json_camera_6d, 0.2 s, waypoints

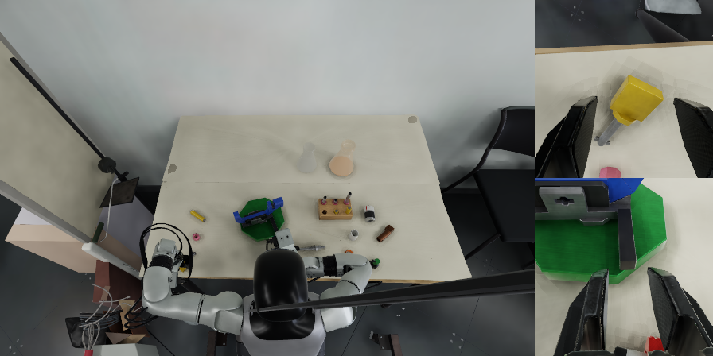R 43 214 1048, -26 -43 86, 95 -28 15, 27. L -306 315 1031, 0 49 87, -100 -8 5, 55. Camera 1053, -3 -53 -85
{"right": {"position": [0.043, 0.214, 1.048], "rotation": [-0.176, -0.859, -0.480, 0.950, -0.275, 0.145], "gripper": 0.027}, "left": {"position": [-0.306, 0.315, 1.031], "rotation": [-0.091, 0.869, -0.487, -0.996, -0.078, 0.048], "gripper": 0.055}}

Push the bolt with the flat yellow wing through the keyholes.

{"right": {"position": [0.043, 0.214, 1.048], "rotation": [-0.177, -0.859, -0.480, 0.950, -0.276, 0.145], "gripper": 0.028}, "left": {"position": [-0.307, 0.320, 1.033], "rotation": [-0.087, 0.866, -0.492, -0.996, -0.074, 0.046], "gripper": 0.056}}
